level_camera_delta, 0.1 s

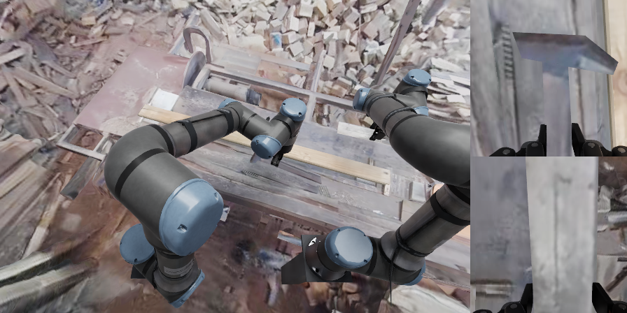R 607 907 640, 0 100 -1, 29 1 96, 60. L 178 886 487, 0 100 -1, 41 1 91, 27. Camera 991, 2 87 50, 100 -2 0

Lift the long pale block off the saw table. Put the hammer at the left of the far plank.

R500492500500500500460 L500491501501500500473
